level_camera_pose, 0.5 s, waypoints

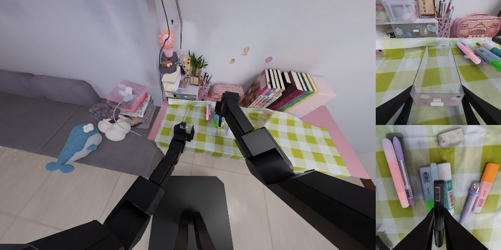R 204 526 379, 5 99 14, 97 -1 -24, 15. L -4 562 327, 30 25 92, 95 0 -31, 71. Base. Camera 597, 0 86 51, 100 0 0
R551631345505599514597499476015 L499641332530525592595500469071 B500500500

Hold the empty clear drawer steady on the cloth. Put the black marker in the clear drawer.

R514632347505599515594500467000 L499641332530525592595500469060
